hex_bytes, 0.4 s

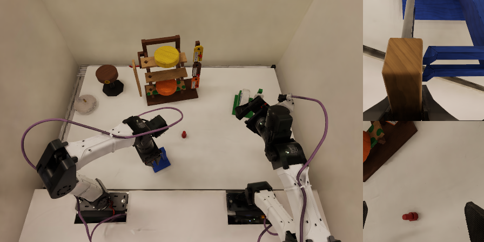R 248 685 431, -6 43 90, 77 59 -23, 82. L -103 852 300, 4 100 3, 87 -5 50, 15. Camera 964, 1 86 50, 100 -1 0

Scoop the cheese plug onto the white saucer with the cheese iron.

8008008008008008000007FD88A8078077FD81EFFF
